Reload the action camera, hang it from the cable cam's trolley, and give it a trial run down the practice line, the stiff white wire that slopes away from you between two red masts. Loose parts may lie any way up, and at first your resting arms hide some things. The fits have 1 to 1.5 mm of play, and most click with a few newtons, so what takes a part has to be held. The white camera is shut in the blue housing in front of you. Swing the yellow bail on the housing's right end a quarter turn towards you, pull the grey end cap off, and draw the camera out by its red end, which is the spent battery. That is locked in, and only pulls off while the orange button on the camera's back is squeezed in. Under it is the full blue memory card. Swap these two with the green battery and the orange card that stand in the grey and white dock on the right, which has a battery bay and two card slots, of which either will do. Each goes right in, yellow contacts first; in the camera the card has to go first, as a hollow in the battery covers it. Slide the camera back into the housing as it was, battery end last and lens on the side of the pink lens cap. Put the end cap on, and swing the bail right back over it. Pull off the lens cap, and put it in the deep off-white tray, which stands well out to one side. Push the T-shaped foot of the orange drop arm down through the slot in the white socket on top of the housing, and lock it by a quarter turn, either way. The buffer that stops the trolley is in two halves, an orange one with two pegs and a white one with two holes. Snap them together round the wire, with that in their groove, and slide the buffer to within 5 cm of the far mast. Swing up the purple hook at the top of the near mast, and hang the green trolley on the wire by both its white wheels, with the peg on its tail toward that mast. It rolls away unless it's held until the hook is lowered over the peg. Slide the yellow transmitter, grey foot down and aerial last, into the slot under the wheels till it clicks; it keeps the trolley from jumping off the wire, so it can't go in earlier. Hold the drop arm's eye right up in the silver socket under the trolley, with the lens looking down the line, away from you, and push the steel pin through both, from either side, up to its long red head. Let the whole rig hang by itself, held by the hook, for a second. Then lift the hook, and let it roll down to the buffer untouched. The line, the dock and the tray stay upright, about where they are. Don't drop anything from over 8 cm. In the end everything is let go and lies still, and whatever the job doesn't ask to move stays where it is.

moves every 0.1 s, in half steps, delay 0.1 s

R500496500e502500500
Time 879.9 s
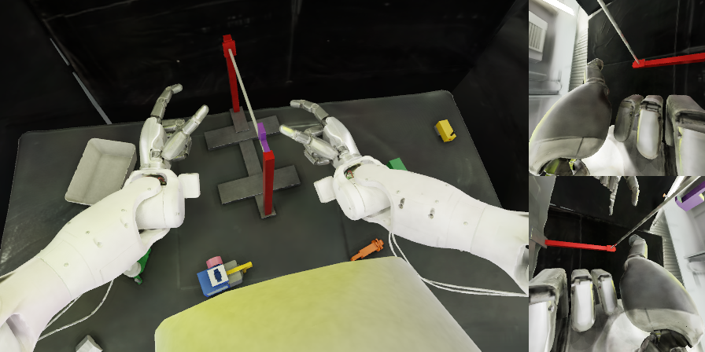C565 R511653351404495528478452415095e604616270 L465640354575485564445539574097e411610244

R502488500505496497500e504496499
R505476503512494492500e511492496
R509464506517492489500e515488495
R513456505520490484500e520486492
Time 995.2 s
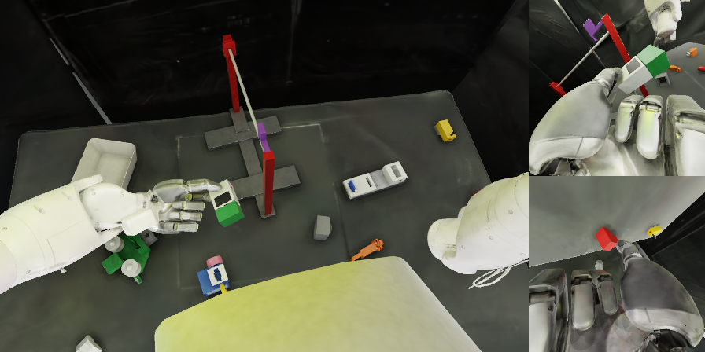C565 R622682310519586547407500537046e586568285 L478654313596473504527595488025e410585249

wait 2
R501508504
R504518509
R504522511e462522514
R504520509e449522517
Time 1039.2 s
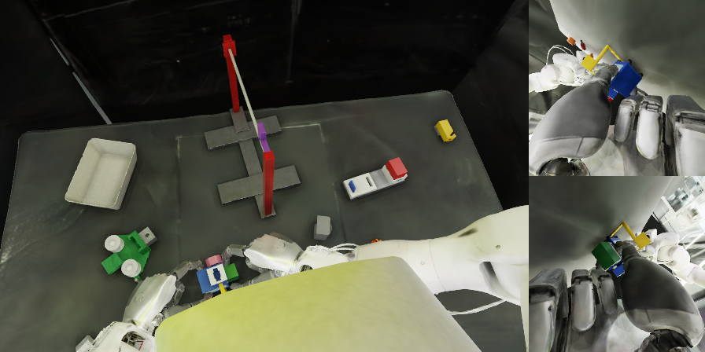C565 R483691281431568475535502407040e594618275 L466691275566571526463500593042e394604211

R532456513500500500512
R540438515498500500512
R543424518498500498512
R543416518500500498507
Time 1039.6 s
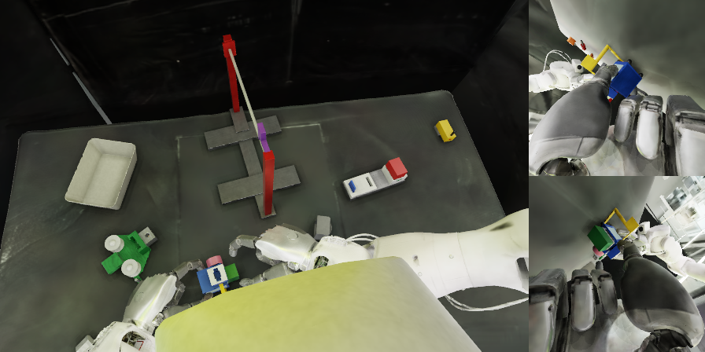C565 R489680283431568475536502407052e602611274 L466691275566571526463500593042e394604211

R543416520500502500509
R543416518500502500506
R526452510
R509488506
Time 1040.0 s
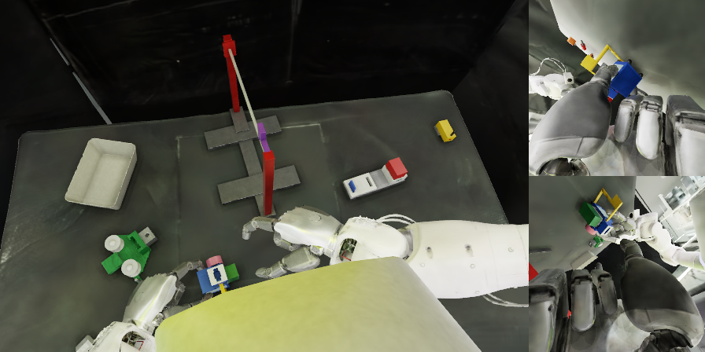C565 R497663286431568475536502407061e613600270 L466691275566571526463500593042e394604211

hold
hold
R521514517498508500500e510502490
R576548554496530501500e535508463
R649584586494554501500e558510433
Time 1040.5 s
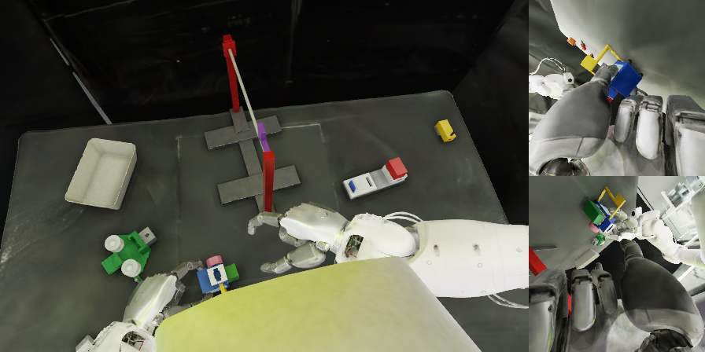C565 R501664290429567479530502405061e616600267 L466691275566571526463500593042e394604211

R705602584497562495500e566504414
R710594559500556490500e557494418
R652562527502538490500e535492444
R564524506501514496500e513496476
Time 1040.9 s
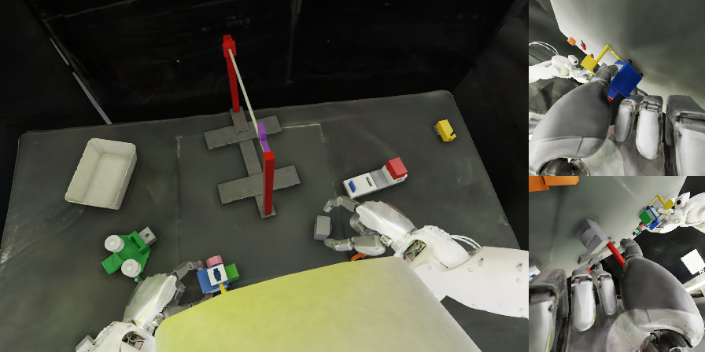C565 R539683305429570507491501400061e627600253 L466691275566571526463500593042e394604211

R513504499
hold
hold
hold
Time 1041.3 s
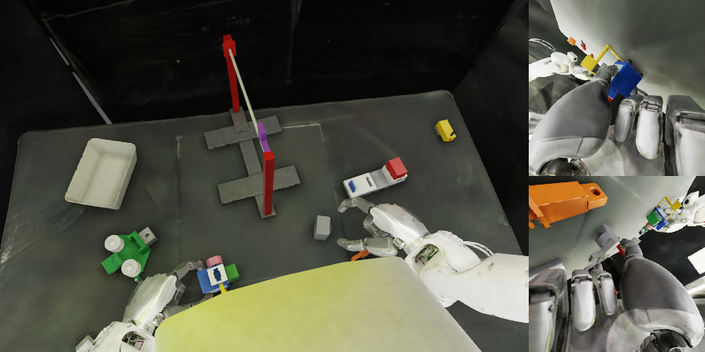C565 R544684305430570510488501401061e628600251 L466691275566571526463500593042e394604211

R494508501
R487516503
R483518502
R483516502
R483516502
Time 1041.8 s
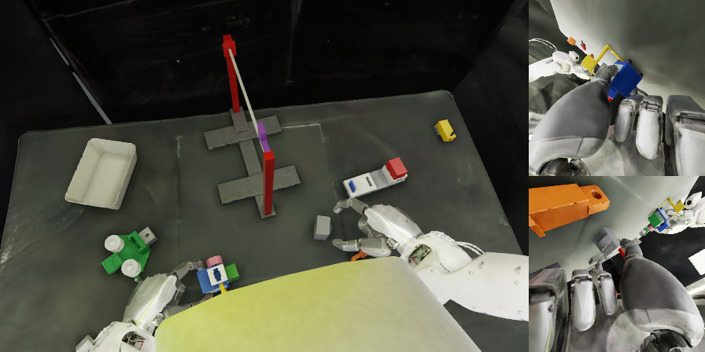C565 R541687305430570510488501401061e626602253 L466691275566571526463500593042e394604211

R483516502
R481518502
R481518502
R484516500e492524500
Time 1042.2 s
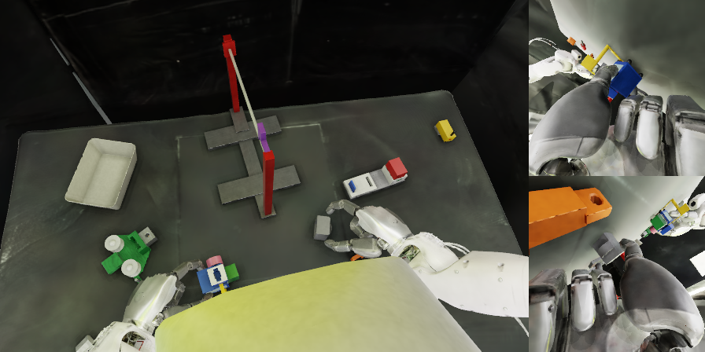C565 R538691306430570510488501401061e623605256 L466691275566571526463500593042e394604211

R484516500e493524496
R488514499498500500489
R492508500500500500489
R496504501500500500460
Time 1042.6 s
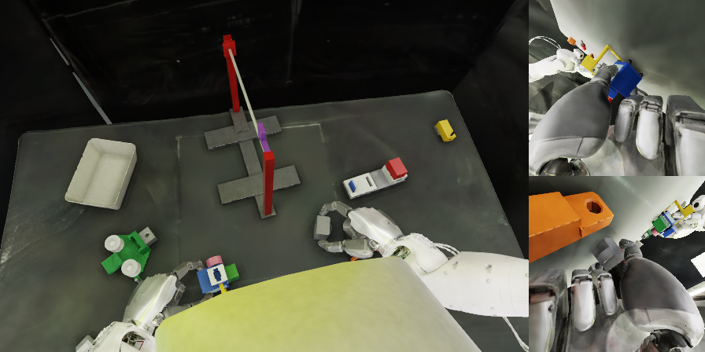C565 R535693306430570510488501401055e622609257 L466691275566571526463500593042e394604211

R498502500500500500460
R500500500500500500462
R500500500500500500462
R500500500500500500462
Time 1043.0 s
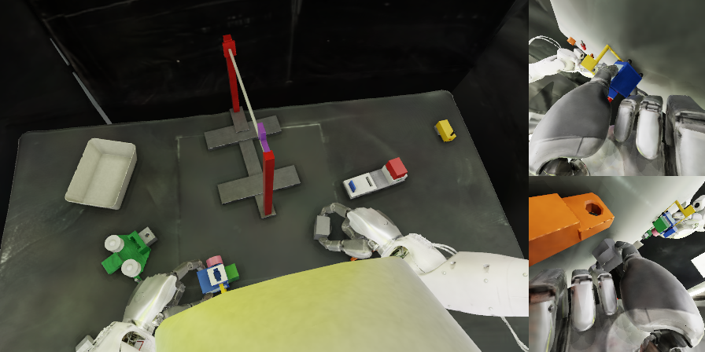C565 R534694306430570510488501401041e621609257 L466691275566571526463500593042e394604211

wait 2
R500496500
R500492500
R500482500
R500474500e514492483
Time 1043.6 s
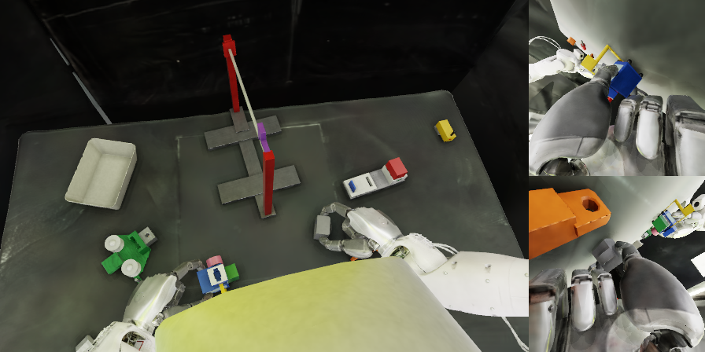C565 R534692306430570510487501401041e622608256 L466691275566571526463500593042e394604211

R502452502e524482477
R502436498
R502458502
R502488502
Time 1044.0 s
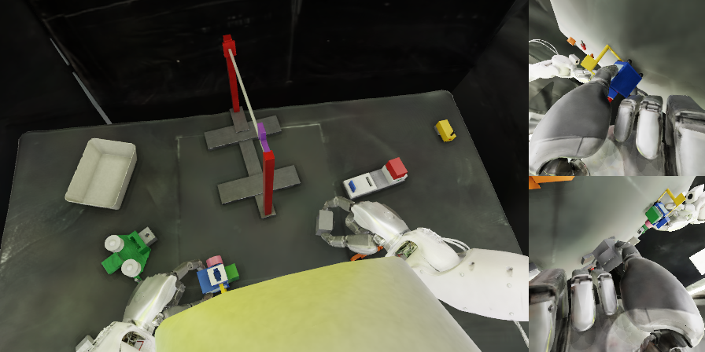C565 R534683306430570509488501401041e626605253 L466691275566571526463500593042e394604211

hold
hold
R487502495500496498490e497506503
R451510479500482498490e486524509
R409518459500466500490e472550514
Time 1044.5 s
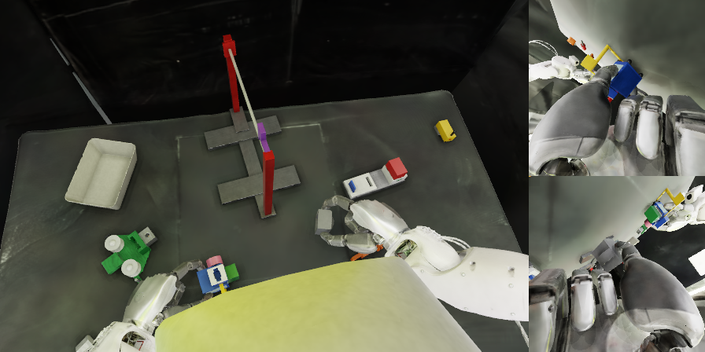C565 R532682305430571507491501400041e625606253 L466691275566571526463500593042e394604211

R381522443502456502490e459572511
R371524433502456502490e450588503
R378524430500460502490e443594488
R395524438500468502490e444592473
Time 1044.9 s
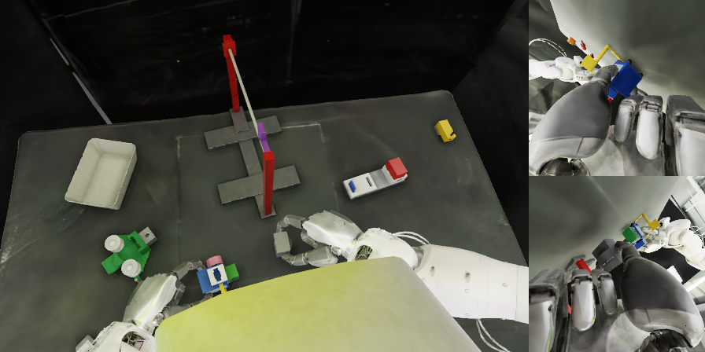C565 R508687294431571487521503402041e617620254 L466691275566571526463500593042e394604211

R419524451498480502490e449580464
R444520465496488501490e459562462
R469512481496494499490e475536474
R490504492e490514490
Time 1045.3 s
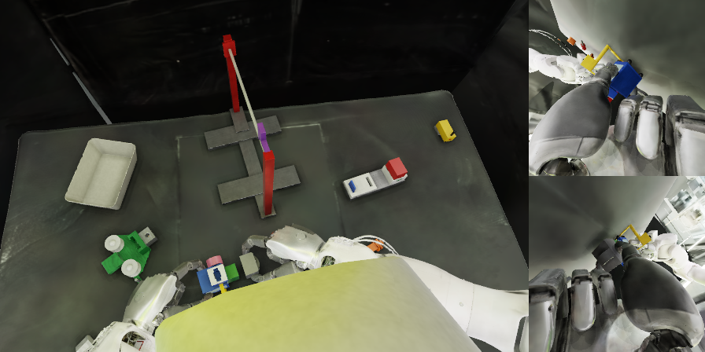C565 R493691285433570476534501406041e607635248 L466691275566571526463500593042e394604211

hold
hold
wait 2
R498502500502498502490
R494504501
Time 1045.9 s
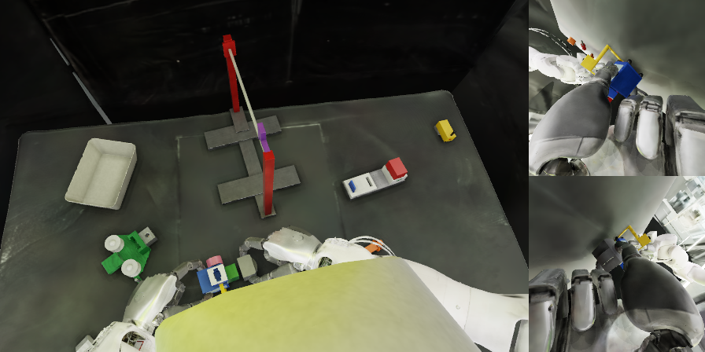C565 R492692285433570476535501406041e606637247 L466691275566571526463500593041e394604211

R492504500499498504490
R494502501499496504490
hold
R496500499
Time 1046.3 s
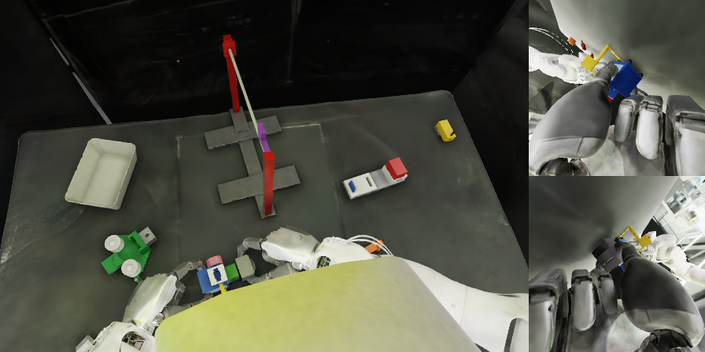C565 R491692285432569474537502407041e605637247 L466691275566571526463500593041e394604211

R495500497
R495500497
R494500499
R494500499
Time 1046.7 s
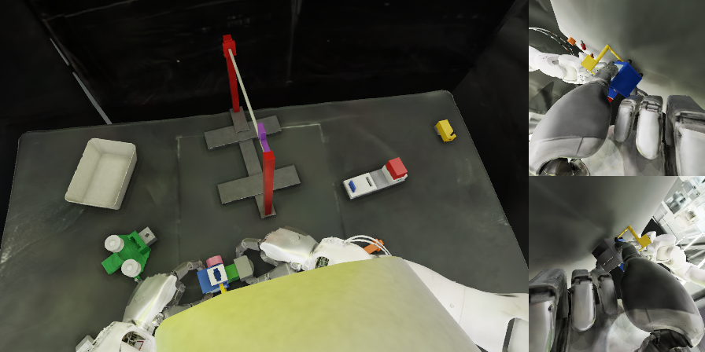C565 R490692284432569474537502407041e605638247 L466691275566571526463500593041e394604211

R494500499
R494500499
R493500496
R493502496
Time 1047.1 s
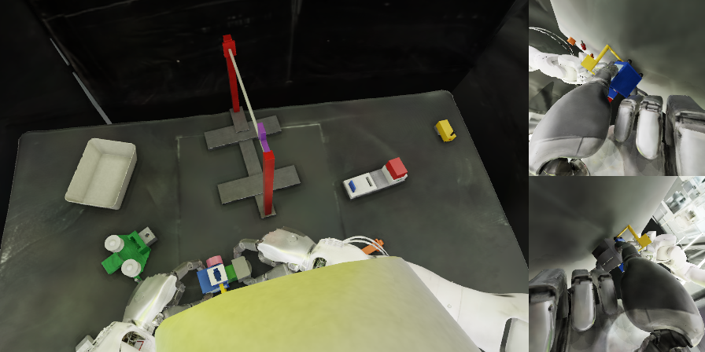C565 R489692284432569474537502407041e604638247 L466691275566571526463500593041e394604211

R492500498
R496500499
R496500499
R494500499
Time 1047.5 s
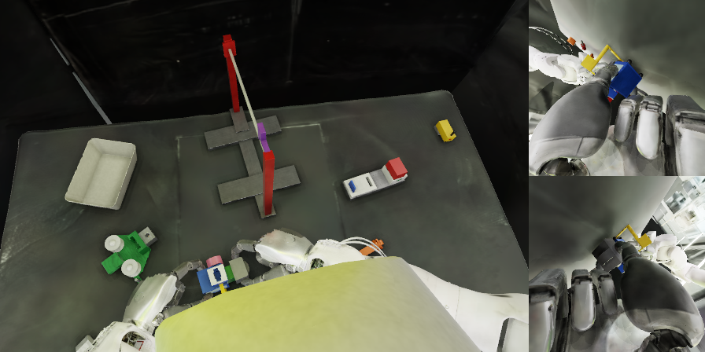C565 R488692283432569474537502407041e603639247 L466691275566571526463500593041e394604211

R493500496
R493500496
R494500499
R494500499
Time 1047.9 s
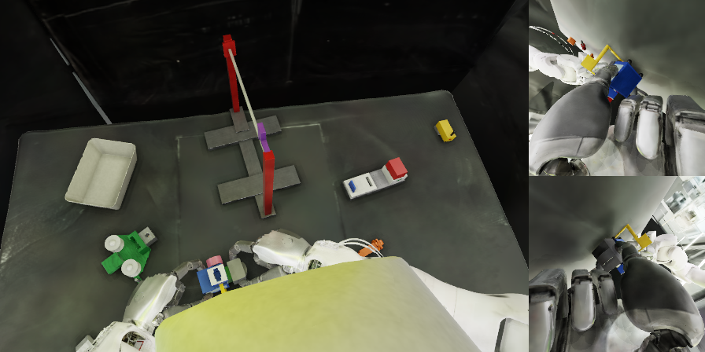C565 R486692283432569474537502407041e602639247 L466691275566571526463500593041e394604211

R494502499
R495500497
R495500497
R494500499
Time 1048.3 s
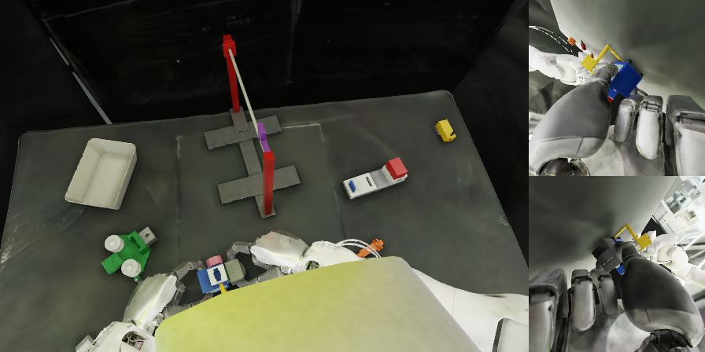C565 R485692282432569474537502407041e602639247 L466691275566571526463500593041e394604211

R494500499
R494500499
R494500499
R494500499
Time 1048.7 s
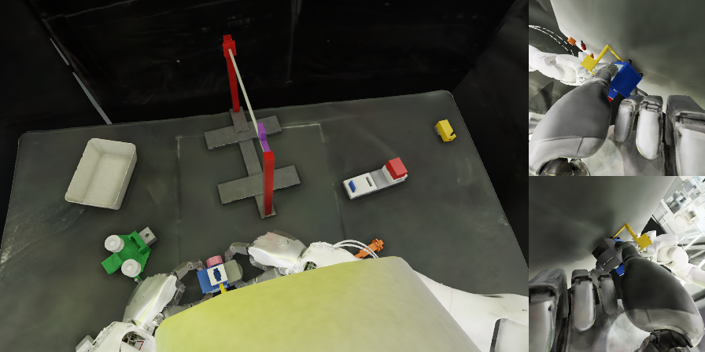C565 R484692282432569474537502407041e601640248 L466691275566571526463500593041e394604211

R495500497
R497500497
R500500500
hold
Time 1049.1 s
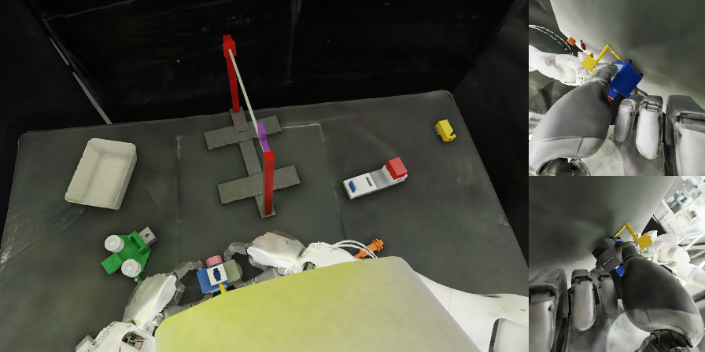C565 R484692282432569475537502407041e601640248 L466691275566571526463500593041e394604211

hold
hold
R500500500500500500520
R500500500500500500520
R500500500500500500518
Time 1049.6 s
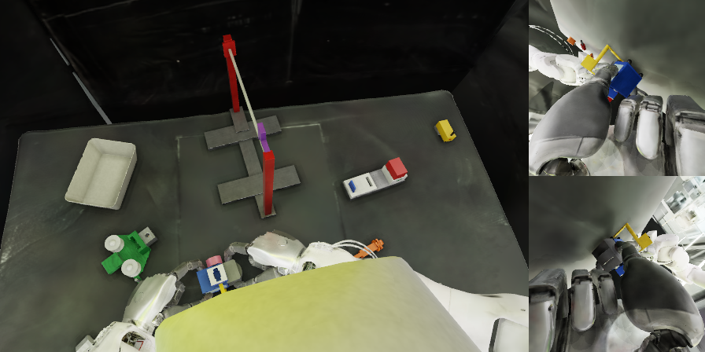C565 R484692282432569474537502407047e601640248 L466691275566571526463500593041e394604211

hold
hold
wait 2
R507492504
R517482506
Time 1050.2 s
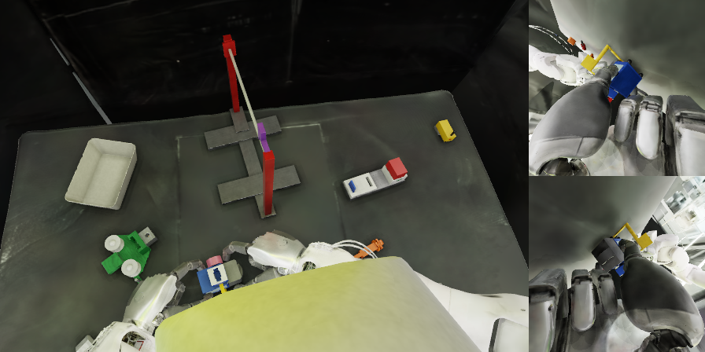C565 R484692282432569474537502407056e601640248 L467691275566571526463500593041e394604211

R531472509
R539466511
R550460513500500498487
R557454511500500500487
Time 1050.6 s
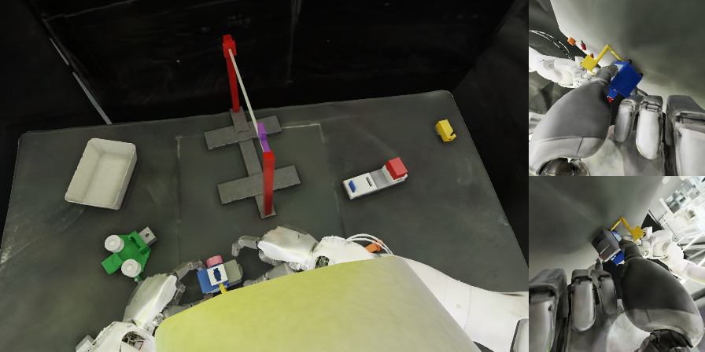C565 R491685284432569474537502407054e608635247 L467691275566571526463500593041e394604211

R561452511500500500486
R561452509500500498493
R536472506
R510494502
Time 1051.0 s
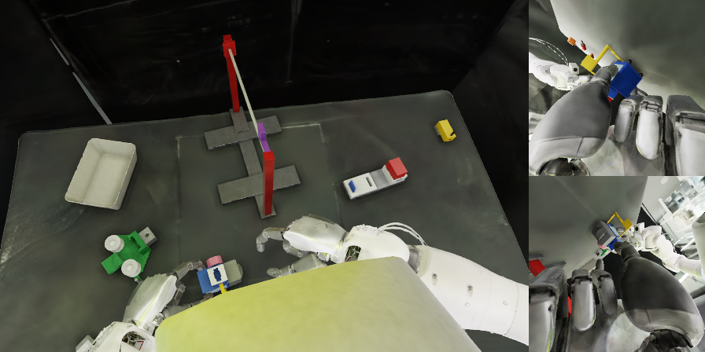C565 R502676286432569474537501407036e617627246 L467691275566571526463500593041e394604211

hold
hold
R492498498503498503500e497500503
R473492492513488505500e488504518
R449484483525474506500e473504537
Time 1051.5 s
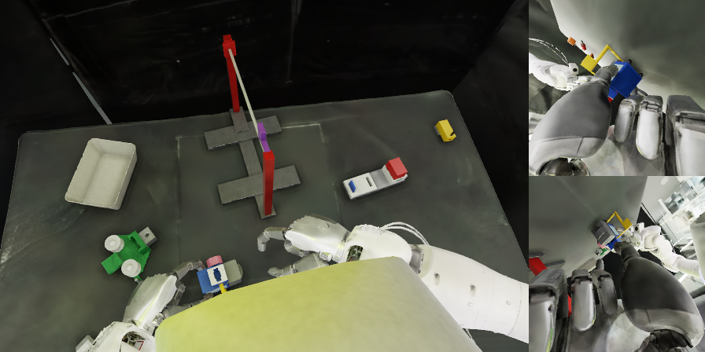C565 R501675285432569475539504408036e617626248 L467691275566571526463500593041e394604211

R429478470535462508500e461500557
R422478456545450508500e452494571
R424484444554442506500e444482580
R440498438559434503500e439468583
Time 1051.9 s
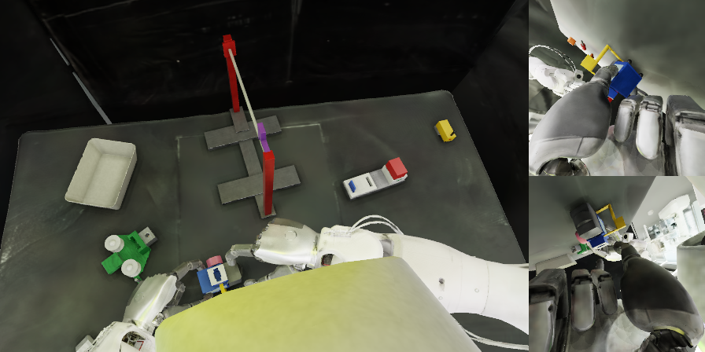C565 R487672278437573475564530429036e608625259 L467691275566571526463500593041e394604211

R462514440560430497500e437456582
R486530450559432493500e439444575
R509540467554436487500e445440564
R526542485546444486500e454442551
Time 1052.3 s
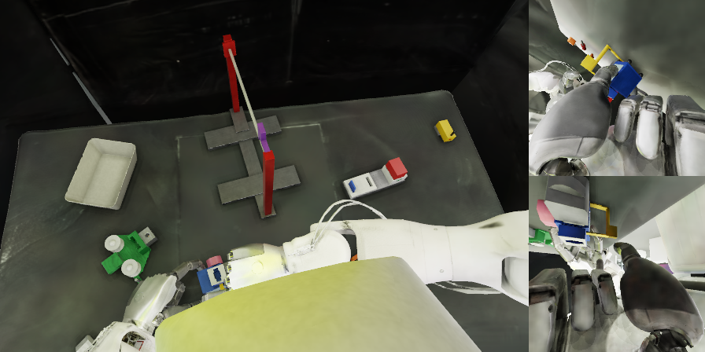C565 R481676266452585481588546487036e596616275 L467691275566571526463500593041e394604211

R529534498536456487500e466452535
R522522503522474493500e479470520
R508508502509490498500e492488507
hold
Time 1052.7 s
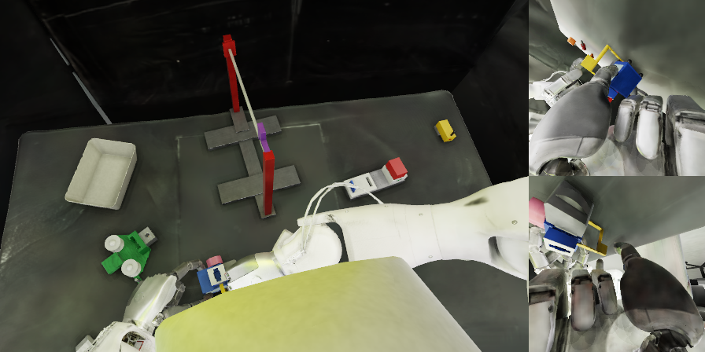C565 R485682265463592489590539520036e590607282 L467691275566571526463500593041e394604211

hold
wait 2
R498508500
R496514499
R492518498
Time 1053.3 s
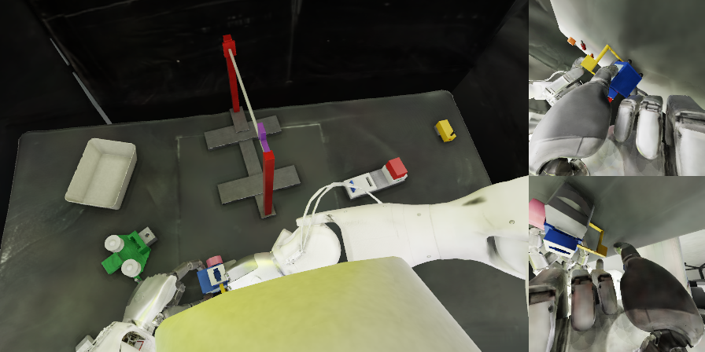C565 R485683265463592489590539521036e589607282 L467691275566571526463500593041e394604211

R492518498e473486512
R492516498e470482516
R492516500
R502510500
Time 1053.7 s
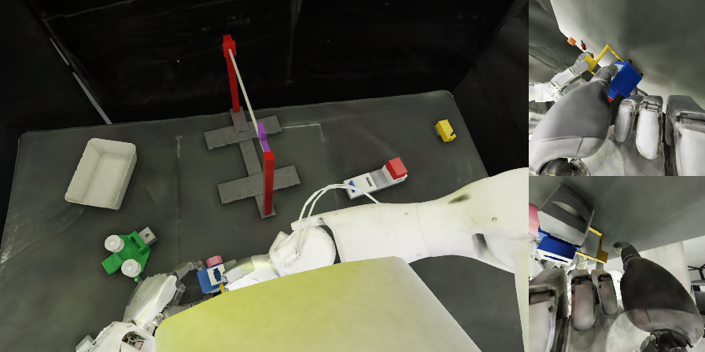C565 R484687265463592489590539521036e585606284 L467691275566571526463500593041e394604211

R509502504
R519500508e500474508
R525500508e500468508
R524498511
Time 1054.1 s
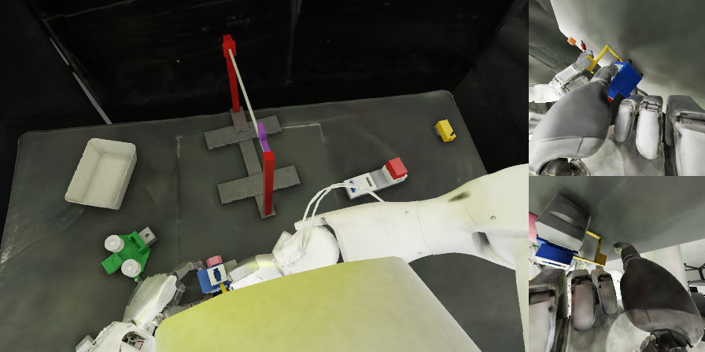C565 R486688266463592489590539521036e585604284 L467691275566571526463500593041e394604211

R524498513
R523500515
R523500515
R520500519e499476506
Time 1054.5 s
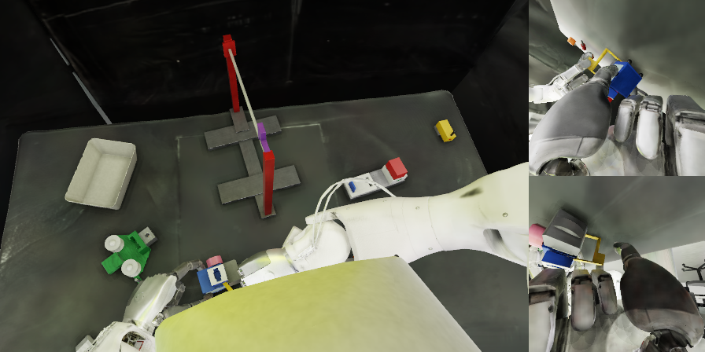C565 R491688269463592489590539521036e587601285 L467691275566571526463500593041e394604211

R518500520e494474507
R515498524
R515500524
R513500523
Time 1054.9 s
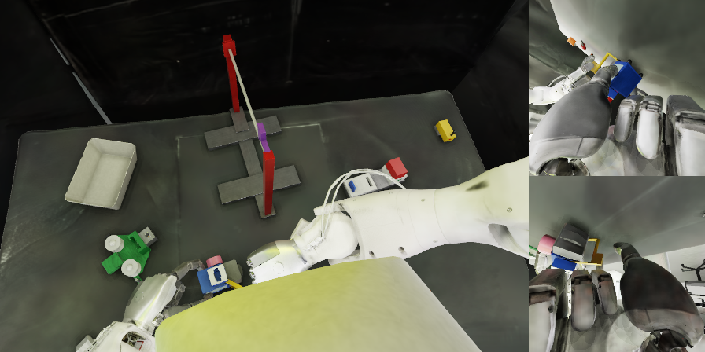C565 R495688273463592489590539521036e587598285 L467691275566571526463500593041e394604211

R509500523
R507498516
R505498513e493488505
R504500517e489488506
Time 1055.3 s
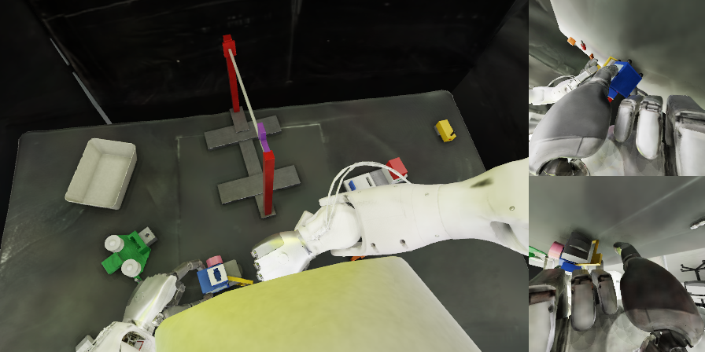C565 R497688277463592489590539521036e588598285 L467691275566571526463500593041e394604211

R502500519
R500500516
R501498515
R499498512
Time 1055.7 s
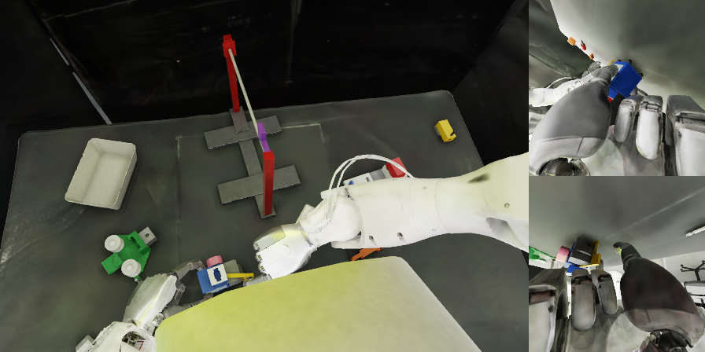C565 R498688280463592489590539521036e586596286 L467691275566571526463500593041e394604211

R499500512
R500500508
R501500506
R500500508
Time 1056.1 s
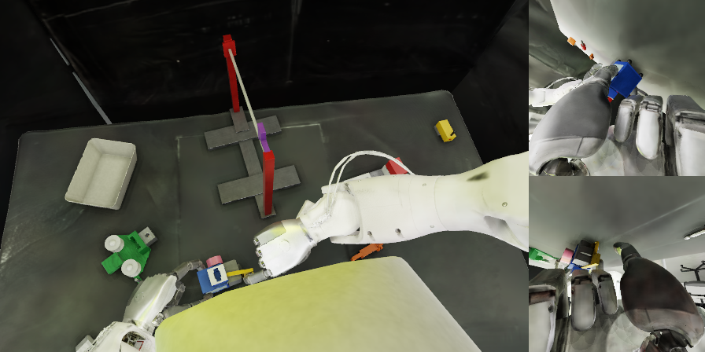C565 R498688283463592489590539521036e586596286 L467691275566571526463500593041e394604211

R498498508
R498498508
R499500506
R499500506
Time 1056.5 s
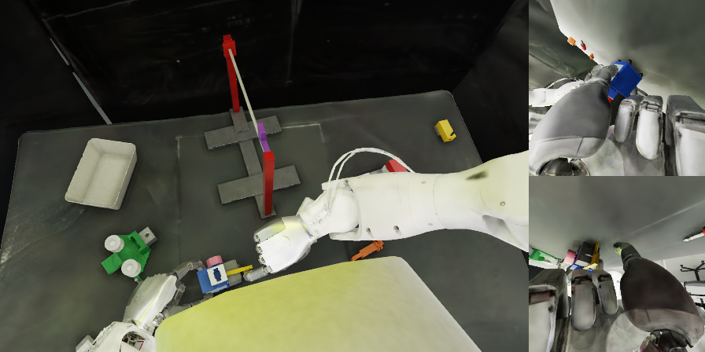C565 R498688284463592489590539521036e585596286 L467691275566571526463500593041e394604211

R499500506
R497500505
R497500505
R497498503
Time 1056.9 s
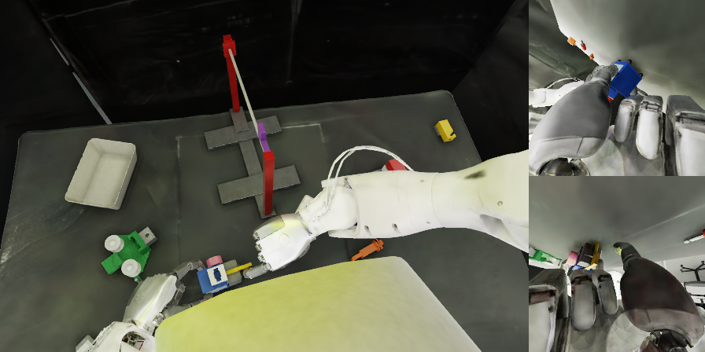C565 R497688285463592489590539521036e585596286 L467691275566571526463500593041e394604211

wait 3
R500498500
R500500498
R501500494
R504500493
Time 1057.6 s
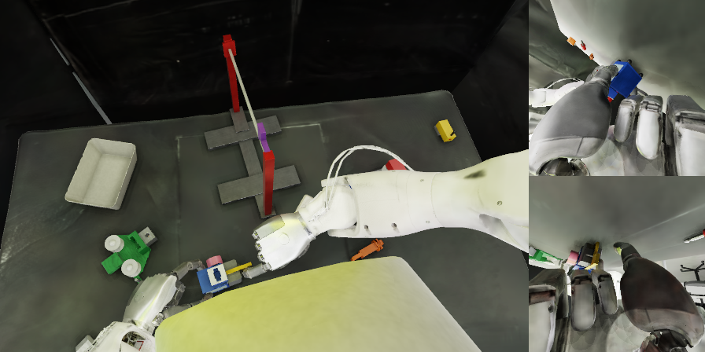C565 R497688285463592489590539521036e585596286 L467691275566571526463500593041e394604211

R503502495
hold
hold
hold
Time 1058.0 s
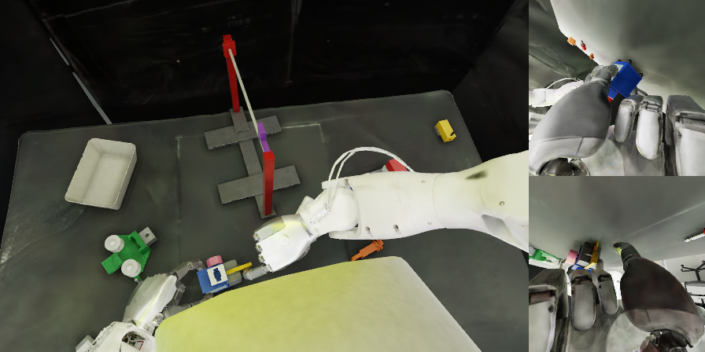C565 R497688285463592489590539521036e586596286 L467691275566571526463500593041e394604211

hold
R505492497 L500500500500500500520
R509482498 L500500500500500500520
R510480500 L500500500500500500518
R508486500
R506460499500502500518 L483482494
